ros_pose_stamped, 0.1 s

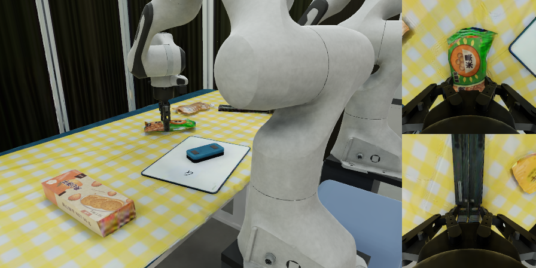R 426 -499 17, 0 0 -100, 53 -85 -1, 58. L 621 -36 16, 0 0 -100, -82 57 0, 75. Camera -184 667 412, 61 -69 -38, -75 -66 0
right_pose: {position: {x: 0.4264, y: -0.4993, z: 0.0174}, orientation: {x: -0.961, y: -0.276, z: 0.001, w: 0.003}}
right_gripper: {position: 0.0576}
left_pose: {position: {x: 0.6208, y: -0.0359, z: 0.0163}, orientation: {x: 0.463, y: -0.887, z: 0.000, w: 0.001}}
left_gripper: {position: 0.0749}

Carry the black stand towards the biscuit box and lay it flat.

right_pose: {position: {x: 0.4234, y: -0.4991, z: 0.0163}, orientation: {x: -0.961, y: -0.277, z: 0.003, w: 0.004}}
right_gripper: {position: 0.0173}
left_pose: {position: {x: 0.6207, y: -0.0358, z: 0.0134}, orientation: {x: 0.463, y: -0.886, z: -0.002, w: 0.003}}
left_gripper: {position: 0.0346}
